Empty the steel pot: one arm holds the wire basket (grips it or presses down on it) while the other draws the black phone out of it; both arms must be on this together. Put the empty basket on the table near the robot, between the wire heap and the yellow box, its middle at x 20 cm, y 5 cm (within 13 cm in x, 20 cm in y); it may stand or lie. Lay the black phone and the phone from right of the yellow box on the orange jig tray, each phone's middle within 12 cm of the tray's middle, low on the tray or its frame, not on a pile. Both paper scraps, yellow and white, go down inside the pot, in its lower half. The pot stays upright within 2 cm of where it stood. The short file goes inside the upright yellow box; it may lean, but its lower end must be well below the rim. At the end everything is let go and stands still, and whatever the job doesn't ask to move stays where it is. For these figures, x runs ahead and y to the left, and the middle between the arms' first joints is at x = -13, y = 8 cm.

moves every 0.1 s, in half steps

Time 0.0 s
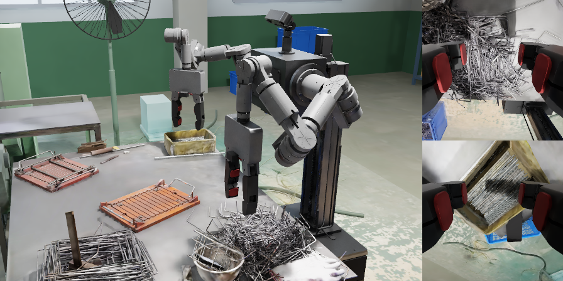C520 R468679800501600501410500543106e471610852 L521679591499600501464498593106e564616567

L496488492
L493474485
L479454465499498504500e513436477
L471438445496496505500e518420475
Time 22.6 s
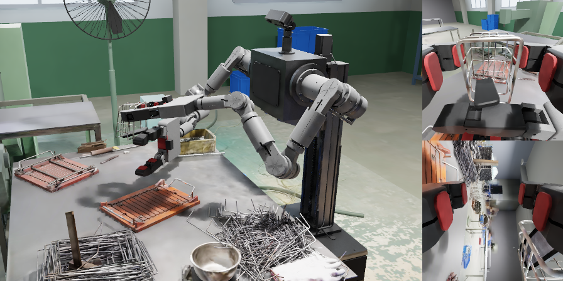C520 R428666658458500409499400500106e492659826 L418627684411525538541506591064e552649607

R499514502 L469482516485500465490
R500522500 L474482514488498470490
R500526500 L483486513492500480490
R500530500 L490492509494500487490
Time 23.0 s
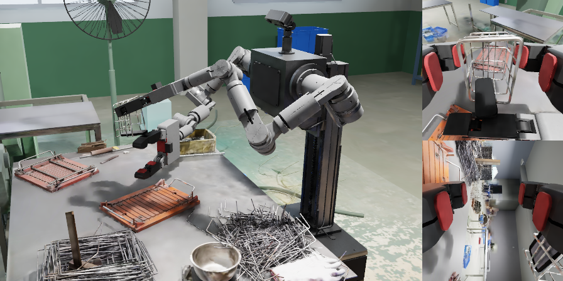C520 R427670658458500409499400500106e492660825 L413625687417544535542506591064e537626611

R502524501 L495496502498500495490
R506520500
R521512506 Le500490489
R537506509 Le500488489
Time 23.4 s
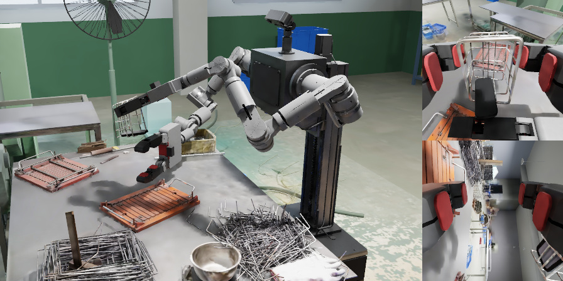C520 R431673659458500409499400501106e495662826 L413625687418546535542506591064e536623611

R554494516
R561486518499500497500
R549458524500500489500
R538430531499500485500
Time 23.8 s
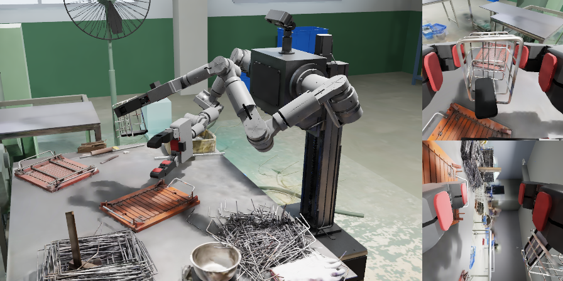C520 R442667663459501409494400501106e503666831 L413625687418546535542506591064e536623611

R519408535499502480500
R506398536499502478500
R486424539501500481500
R469448538500500487500
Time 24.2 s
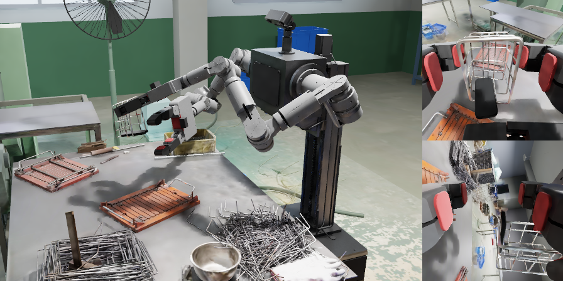C520 R442648670459506409481402502106e499663836 L413625687418546535542506591064e536622610

R455476535501502492500
R453492530
R467496520499500497500e468464529
R478498513e477472521
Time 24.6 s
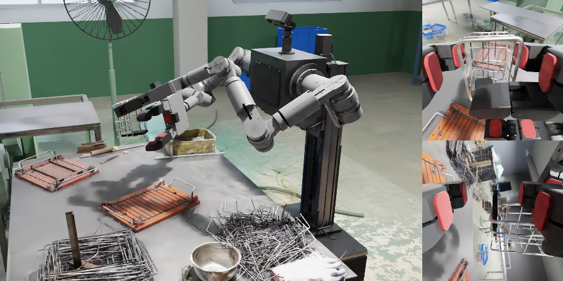C520 R433646676458508410477403502106e492656842 L413625687418546535542506591064e536622610

R492498505
hold
hold
hold
R497500490501500498460
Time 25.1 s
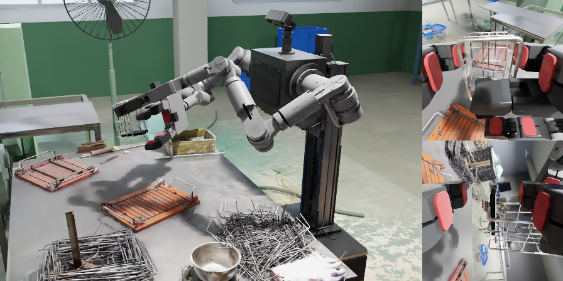C520 R433646676458508409477403502078e491654842 L413625687418546535542506591064e536622610

R492498482501500498460
R494496487500500500460
R498498495500500500460
R501500498500500500492
